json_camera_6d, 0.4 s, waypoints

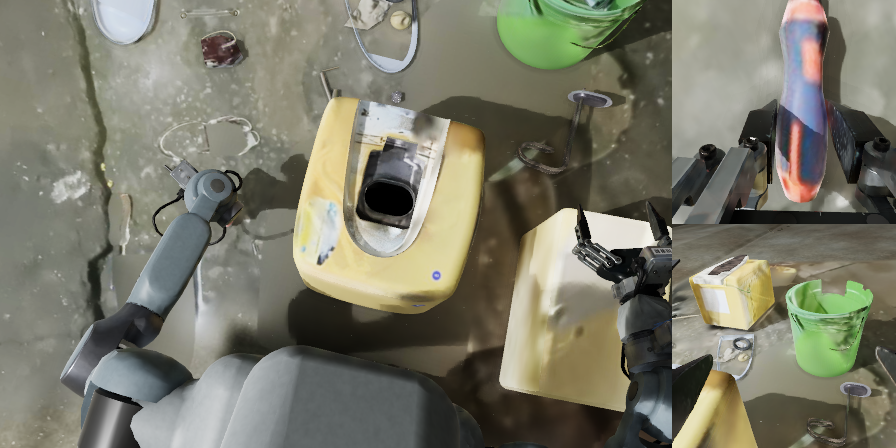R 410 -31 945, -5 -89 45, 100 -4 4, 101. L -282 -37 1462, -18 6 98, 67 -73 16, 31. Camera 1443, 0 -21 -98
{"right": {"position": [0.410, -0.031, 0.945], "rotation": [0.015, -0.456, -0.890, 0.998, -0.041, 0.038], "gripper": 0.101}, "left": {"position": [-0.282, -0.037, 1.462], "rotation": [-0.725, -0.683, -0.089, 0.666, -0.728, 0.163], "gripper": 0.031}}

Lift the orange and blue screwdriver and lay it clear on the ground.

{"right": {"position": [0.410, -0.031, 0.945], "rotation": [0.015, -0.456, -0.890, 0.998, -0.041, 0.038], "gripper": 0.101}, "left": {"position": [-0.292, -0.049, 1.421], "rotation": [-0.724, -0.683, -0.097, 0.667, -0.729, 0.155], "gripper": 0.000}}
